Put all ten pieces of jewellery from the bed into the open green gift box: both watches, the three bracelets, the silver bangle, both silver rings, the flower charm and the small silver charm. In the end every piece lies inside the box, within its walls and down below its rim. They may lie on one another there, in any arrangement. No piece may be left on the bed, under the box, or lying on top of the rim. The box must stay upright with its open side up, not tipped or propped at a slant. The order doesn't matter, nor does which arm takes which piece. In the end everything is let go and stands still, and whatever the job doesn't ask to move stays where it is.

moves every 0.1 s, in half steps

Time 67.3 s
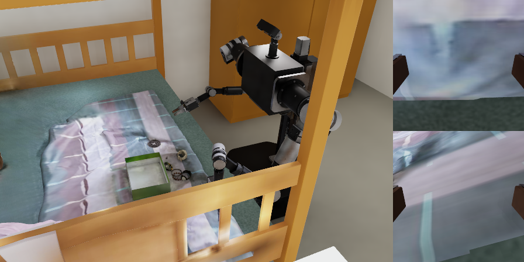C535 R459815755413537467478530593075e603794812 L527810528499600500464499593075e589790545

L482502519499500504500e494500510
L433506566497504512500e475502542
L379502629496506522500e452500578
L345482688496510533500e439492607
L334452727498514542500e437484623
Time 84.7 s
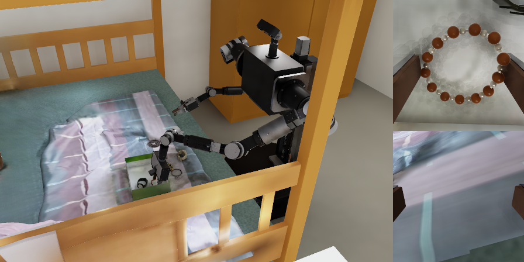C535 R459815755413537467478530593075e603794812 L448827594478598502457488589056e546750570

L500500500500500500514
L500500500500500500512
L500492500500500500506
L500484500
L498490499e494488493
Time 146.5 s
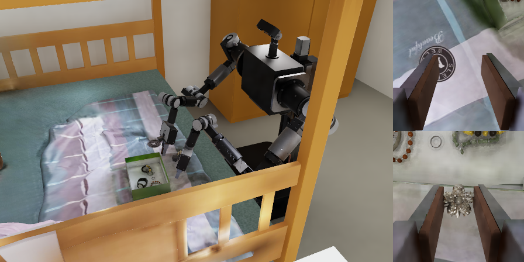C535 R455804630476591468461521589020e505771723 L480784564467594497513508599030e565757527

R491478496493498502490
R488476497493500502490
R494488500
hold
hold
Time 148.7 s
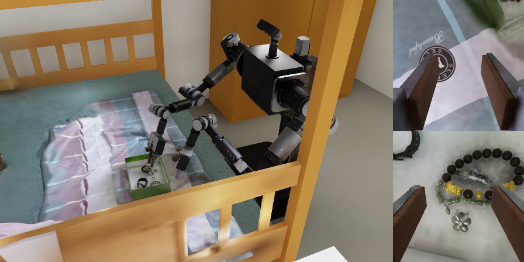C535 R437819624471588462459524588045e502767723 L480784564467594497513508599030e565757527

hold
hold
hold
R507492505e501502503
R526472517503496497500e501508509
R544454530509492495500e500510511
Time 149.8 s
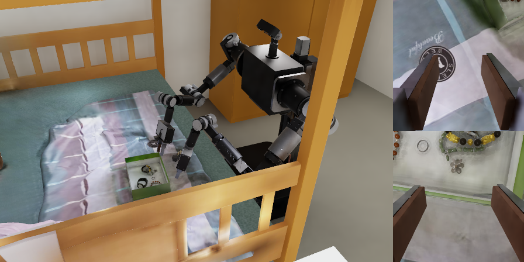C535 R450806634477592468455519587045e502772727 L480784564467594497513508599030e565757527

hold
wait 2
R509502506502500501500e502504501
R530510522506498500500e511520511
R555522545512498503500e524538522
R578528563516498504500e534552533
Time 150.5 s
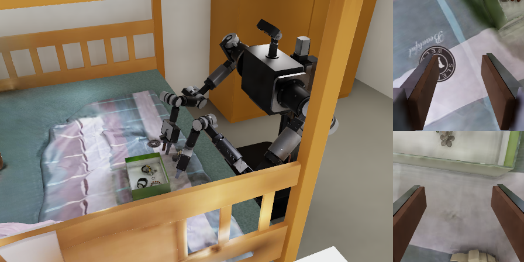C535 R457808639476593473454514588045e504776729 L480784564467594497513508599030e565757527

R596532572516496504500e540558539
R604530575514496503500e543558543
R597524570512498503500e543550538
R579518557509498504500e535538531
R549512534506498502500e522524520
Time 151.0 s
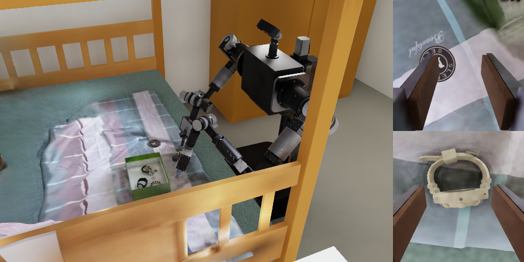C535 R483815659473595484451500587045e515790739 L480784564467594497513508599030e565757527

R519506512e508508507
R504502501
hold
hold
hold
R493504495500496500515
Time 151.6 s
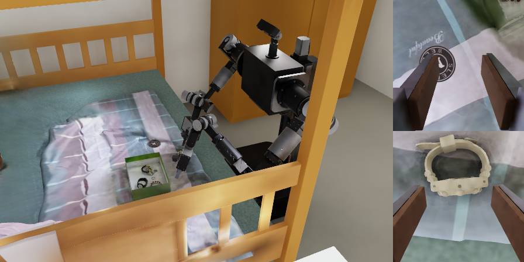C535 R484816660473595485450500587051e516790741 L480784564467594497513508599030e565757527

R484510492500490500515
R482514491500490500518
R484516492500490500514
R490520494500494500500
R493522497
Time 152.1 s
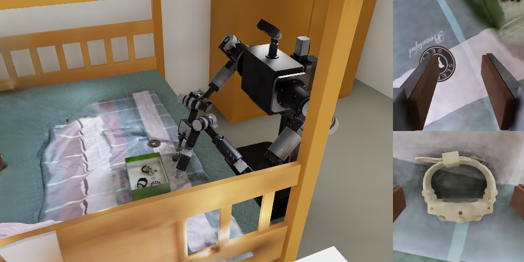C535 R480819657474595482444500583074e514790742 L480784564467594497513508599030e565757527

R496524499e489500511
R496526499e489500511
R494524500
R498524499
R500514500
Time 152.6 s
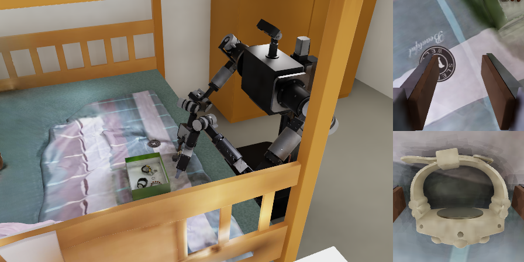C535 R479826657474595482444500583074e514791744 L480784564467594497513508599030e565757527

R500510500
R498512499
R498508499500498500460
R500502500500498500460
R500500500500500500460
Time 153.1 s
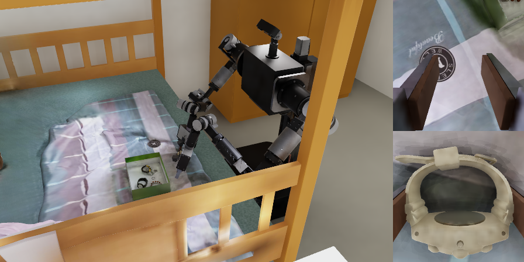C535 R479828657474595482443500582060e514791745 L480784564467594497513508599030e565757527

R500500500500500500460
R500500500502500501460
R500490500
R500480500
R500478500
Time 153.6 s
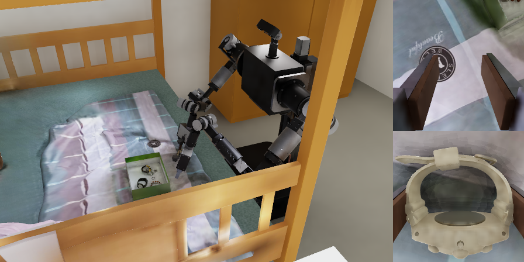C535 R479825657474595483443500582060e513791744 L480784564467594497513508599030e565757527

R500478500
R501476498e482488497
R499476497e480486496
R497476501
R500476500
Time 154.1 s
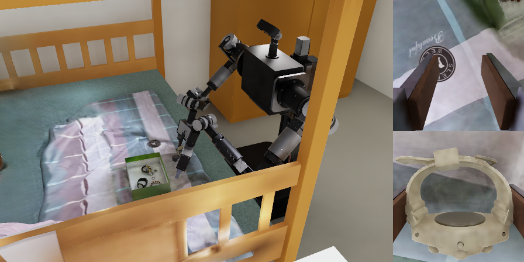C535 R479819657474595483443500582060e510788743 L480784564467594497513508599030e565757527

R499488497
hold
hold
hold
R492496493498500499490e498496495
R473486470496500499490e488482480
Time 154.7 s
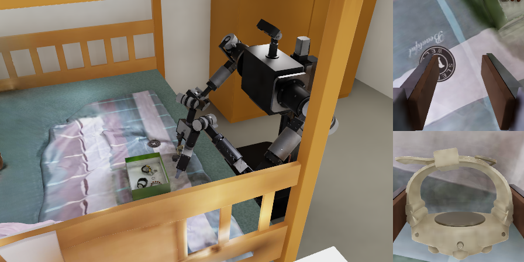C535 R477817655475595482443501582060e509786740 L480784564467594497513508599030e565757527

R452474442494500500490e479464460
R435464419489500500490e474448447
R430454406487500499490e473436438
R430448399488500497490e473424431
R435446397488498497490e478418431
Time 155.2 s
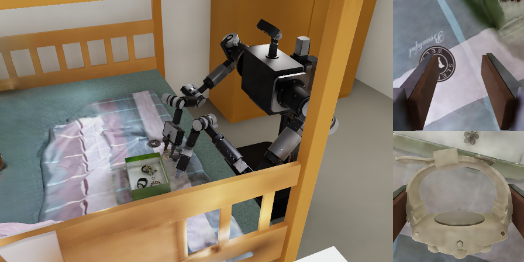C535 R459806631476593472443510582060e502770726 L480784564467594497513508599030e565757527

R445446403487498499490e484420436
R460450416489498500490e490426444
R474460430494496500490e494434455
R484470448496496500490e498448467
R492482471e500472483
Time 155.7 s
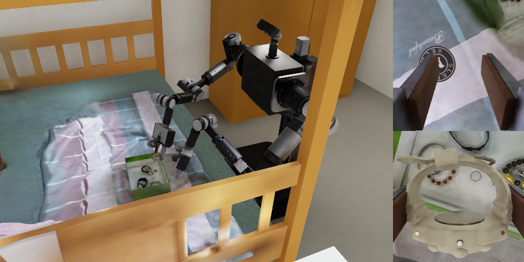C535 R451796612477590464442517579060e500754713 L480784564467594497513508599030e565757527

R497492490e500492494
hold
hold
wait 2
R498516495497500501490e503510503
R488554480492500503490e512526507
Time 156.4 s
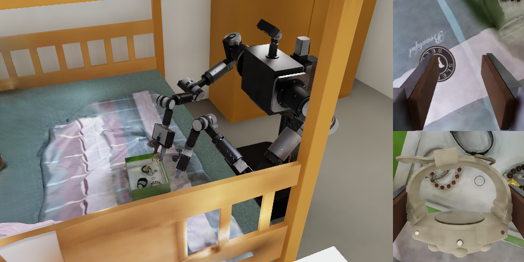C535 R449798609476589462441518579060e501754713 L480784564467594497513508599030e565757527

R483596472487500506490e520540510
R484614474486500508490e525546512
R491606486491500507490e523540511
R498568493494500504490e517526507
R500528500e507510503
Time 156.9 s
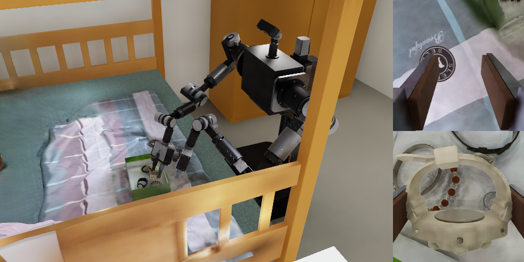C535 R446821604471583453440522577059e506763715 L480784564467594497513508599030e565757527

R501506503
hold
hold
hold
R500500500500500500514
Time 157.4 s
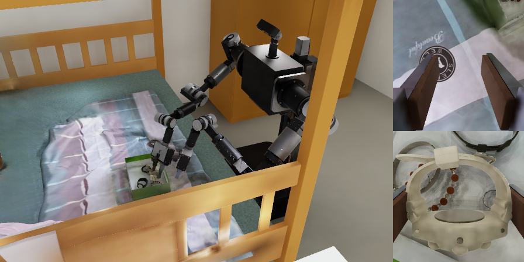C535 R446821604471583453440522577062e506763715 L480784564467594497513508599030e565757527

R500500500500500500513
R500498500500500500507
hold
R500490500
R500480500
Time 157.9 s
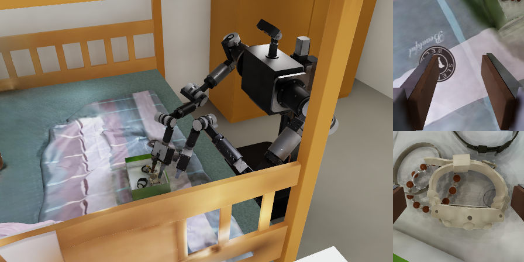C535 R446820604471583453440522577073e506763715 L480784564467594497513508599030e565757527

R498476499
R498478499
R500478500
R500476500
R498486499
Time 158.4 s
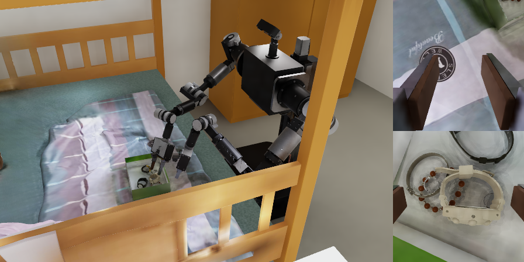C535 R446814604471583453440522577073e505762715 L480784564467594497513508599030e565757527

R498496499
hold
hold
R504488501e499500502
R511458511e494506509
R518426526e491512518
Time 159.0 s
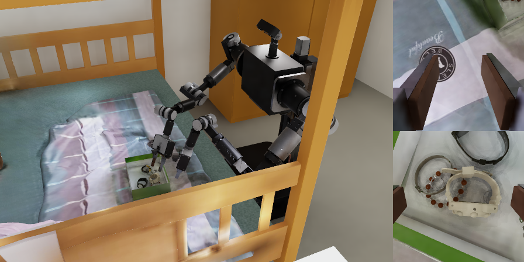C535 R448807606471583453440522577073e504763717 L480784564467594497513508599030e565757527

R523408539e489516523
R529410548e488516525
R527428547e491514522
R515456532e495508513
R504484512e498502506
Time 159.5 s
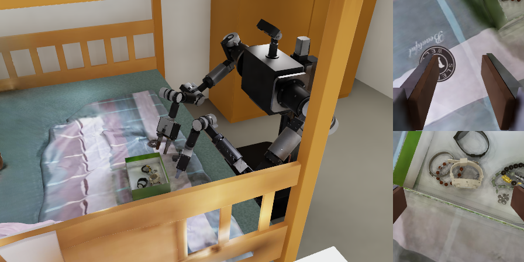C535 R454789617471583453440522577073e502766722 L480784564467594497513508599030e565757527

hold
hold
hold
hold
hold
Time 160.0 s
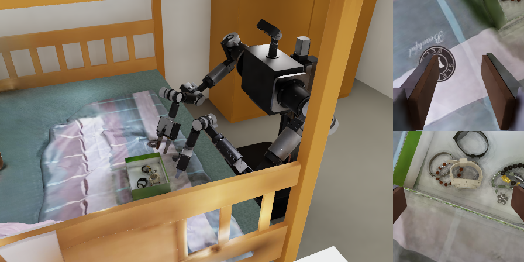C535 R454789617471583453440522577073e501766722 L480784564467594497513508599030e565757527

hold
hold
hold
hold
hold
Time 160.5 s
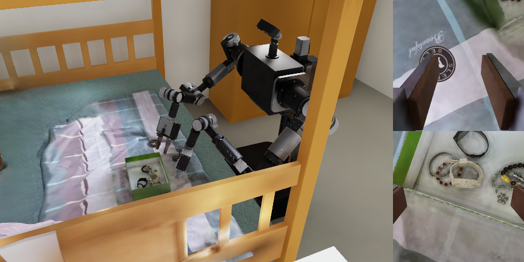C535 R454789617471583453440522577073e501766722 L480784564467594497513508599030e565757527

hold
hold
hold
hold
hold
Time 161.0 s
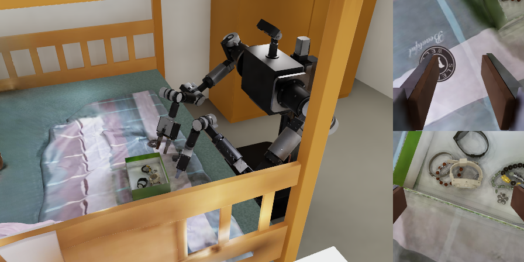C535 R454789617471583453440522577073e501766722 L480784564467594497513508599030e565757527

done
